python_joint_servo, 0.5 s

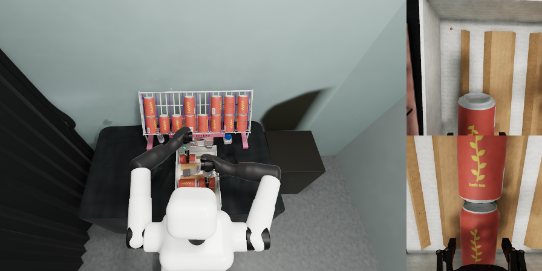R joints 81 28 -102 -97 31 65 46, 361 -41 70, 0 0 -100, 100 5 1, 72. L joints -91 8 116 -50 -36 36 -61, 533 83 72, 0 0 -100, -100 -5 0, 72. Camera -101 -23 1324, 54 0 -84, 1 -100 0
right.servo_j([1.420, 0.481, -1.775, -1.698, 0.539, 1.130, 0.795])
right.gripper.move(0.072)
left.servo_j([-1.581, 0.136, 2.032, -0.877, -0.634, 0.623, -1.070])
left.gripper.move(0.072)

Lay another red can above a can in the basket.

right.servo_j([1.387, 0.461, -1.828, -1.651, 0.617, 1.086, 0.679])
right.gripper.move(0.051)
left.servo_j([-1.514, 0.103, 2.040, -0.806, -0.625, 0.582, -1.044])
left.gripper.move(0.051)
